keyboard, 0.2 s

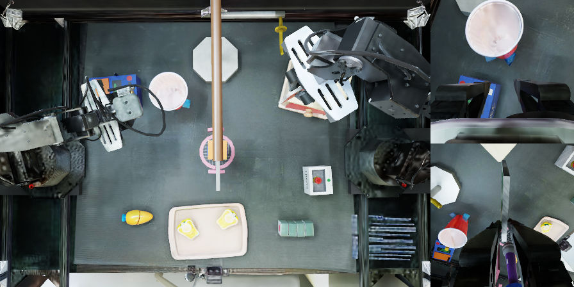R 154 544 121, -1 100 -1, 51 0 -86, 5. L -208 703 110, 36 88 30, 32 19 -93, 27. Camera 861, 0 100 4, 100 0 0

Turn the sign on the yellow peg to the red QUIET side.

R> r1 e21 x5 L> a13 f8 w22 k4 e6 j3
